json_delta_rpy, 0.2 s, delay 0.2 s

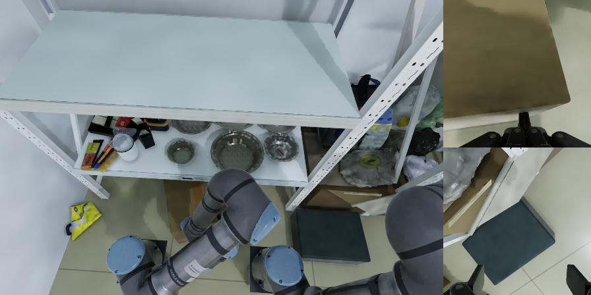R 193 -854 132, 17 18 -97, -64 -72 -25, 87. L 217 -90 -209, 51 -3 -86, 15 -98 13, 1. Camera -88 -47 1029, 52 2 -85, 6 -100 2

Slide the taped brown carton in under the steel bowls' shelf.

{"right": {"grip": 1.00}, "left": {"position": {"x": 11.5, "y": -4.1, "z": -0.1}, "rotation": {"roll": 0.1, "pitch": -1.3, "yaw": -0.3}, "grip": 0.00}}
